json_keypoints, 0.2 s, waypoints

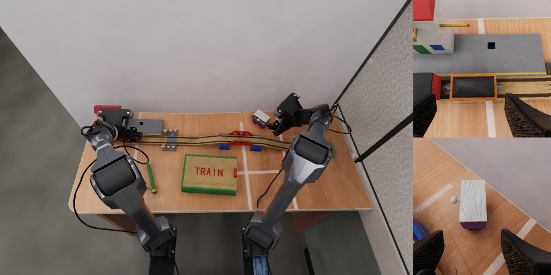R 436 -275 78, 44 46 -77, 73 -69 1, 60. L 375 317 90, 50 -3 -87, -6 -100 0, 71. Camera -130 13 921, 50 -1 -86, -2 -100 0
{"right": {"points": [382.8, -330.1, 170.2, 407.0, -247.1, 77.9, 465.3, -302.0, 78.5]}, "left": {"points": [315.2, 320.4, 194.0, 372.1, 271.2, 89.9, 377.2, 362.5, 89.7]}}

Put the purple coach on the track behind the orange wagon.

{"right": {"points": [383.7, -329.0, 167.8, 407.8, -245.8, 75.6, 466.0, -300.7, 76.0]}, "left": {"points": [315.4, 320.5, 194.0, 372.1, 270.8, 89.9, 377.2, 363.0, 89.6]}}
